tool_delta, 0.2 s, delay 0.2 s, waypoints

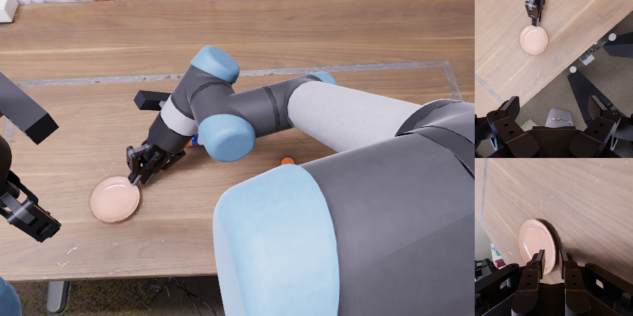R -197 713 322, -57 74 -36, 62 67 40, 20. L -254 440 161, -2 100 1, 77 2 -64, 85. Camera 752, 0 89 45, 100 1 0

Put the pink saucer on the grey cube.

R497500510500499501501
